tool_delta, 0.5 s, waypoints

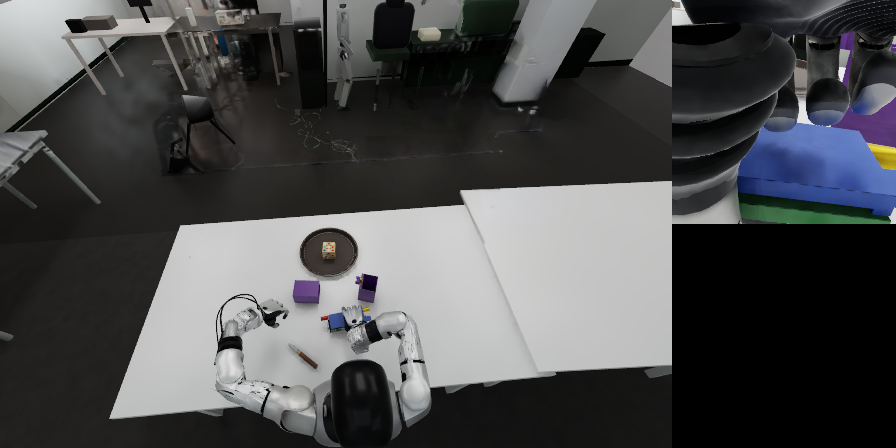R 28 1019 377, -4 98 18, 20 19 -96, 54, tips -11 -69 134, -11 -137 131, 4 -79 86, 19 -84 84, 33 -87 74. L -214 962 353, 13 98 -18, 55 8 83, 22, tips -11 78 134, -13 114 133, -1 79 85, 14 83 83, 28 83 77. Camera 1062, -1 77 64, 100 2 0

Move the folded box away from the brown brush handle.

R500499494501500500457i500500500m500500500r500500500 L500500500500500500505t500501500i500499500
